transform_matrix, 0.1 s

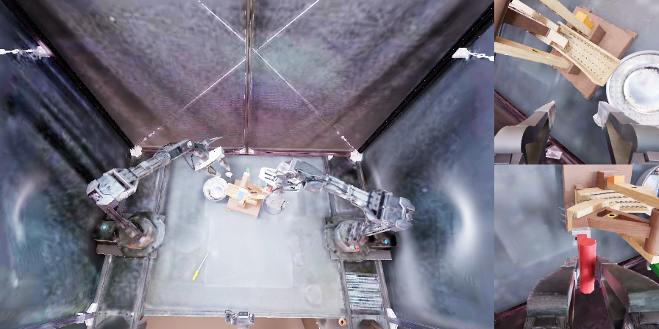R 155 -101 265, 5 21 -98, 27 94 21, 13. L 257 99 157, -15 -59 -79, -33 78 -53, 47. Camera -165 3 1142, 42 -1 -91, 1 -100 1
right matrix: -0.961 0.273 0.047 0.155 0.277 0.938 0.208 -0.101 0.013 0.212 -0.977 0.265; gripper: 0.013
left matrix: -0.933 -0.328 -0.150 0.257 -0.180 0.784 -0.594 0.099 0.312 -0.527 -0.790 0.157; gripper: 0.047

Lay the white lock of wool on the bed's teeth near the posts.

right matrix: -0.963 0.265 0.043 0.154 0.269 0.948 0.172 -0.101 0.005 0.177 -0.984 0.269; gripper: 0.000
left matrix: -0.872 -0.465 -0.153 0.275 -0.326 0.783 -0.529 0.101 0.366 -0.412 -0.835 0.143; gripper: 0.048
